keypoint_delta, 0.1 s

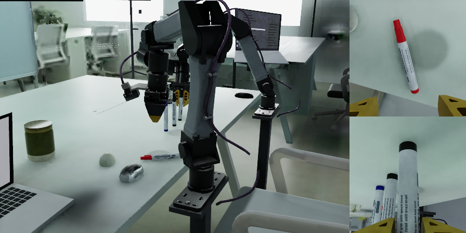R 25 396 1464, -5 74 -67, 100 5 -2, 15. L -57 326 1061, -7 100 4, 3 -4 100, 40. Camera 468, 0 29 96, 100 0 0

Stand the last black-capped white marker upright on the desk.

R499502500519494492490491492 L500500500500500495500500504
